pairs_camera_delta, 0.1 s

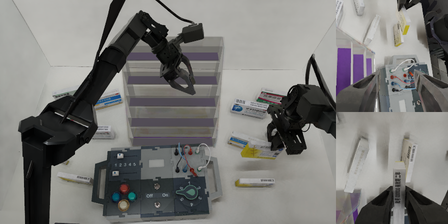R 302 98 721, -5 67 74, 9 75 -66, 12. L 61 -69 667, 62 67 41, -12 59 -79, 44. Camera 862, 0 -50 -87

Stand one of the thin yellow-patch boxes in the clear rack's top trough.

R: position x=-36 y=-30 z=-7 rotation rx=-1.5 ry=-0.3 rz=+3.5 grip=-5 | L: position x=+0 y=+0 z=+0 rotation rx=-0.1 ry=+0.0 rz=+0.1 grip=-1
